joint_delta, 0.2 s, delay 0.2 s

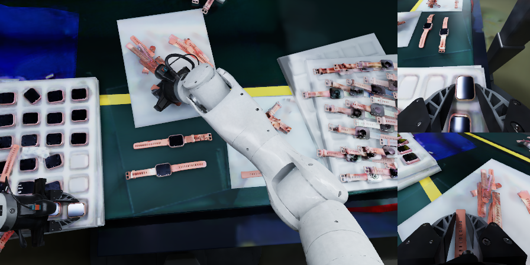R joints -51 -80 38 -55 16 33 25, 530 53 23, 37 53 -77, 82 -57 0, 18. L joints 132 -38 -105 -109 3 -4 -68, 191 266 55, 3 -58 -82, -100 -6 1, 36. Camera 143 4 851, 29 -7 -95, -5 -100 6

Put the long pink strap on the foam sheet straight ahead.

R500497498509499492500482 L492500512509505495505464
